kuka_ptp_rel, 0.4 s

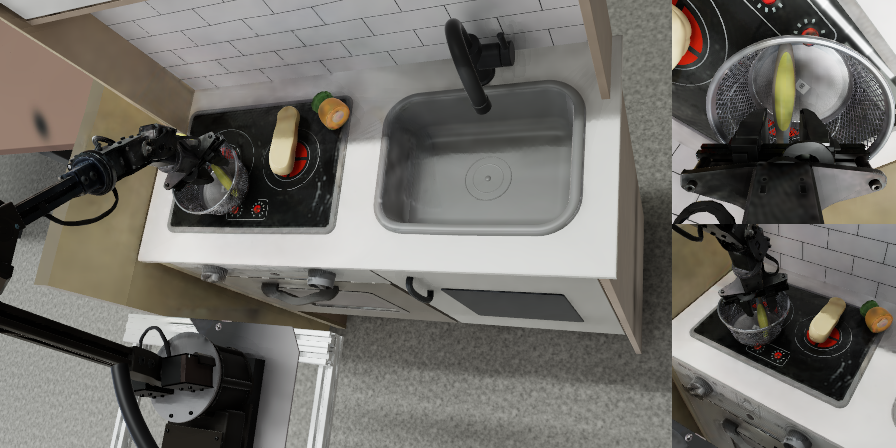R joints 12 6 41 8 25 -36, 287 68 37, 27 9 -96, -65 75 -11, 27. Camera -17 -503 700, 27 46 -84, 11 -89 -45

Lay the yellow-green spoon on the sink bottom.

PTP_REL {A1 0.10, A2 0.09, A3 0.25, A4 0.72, A5 -0.57, A6 -0.21}
GRIP(0.0)
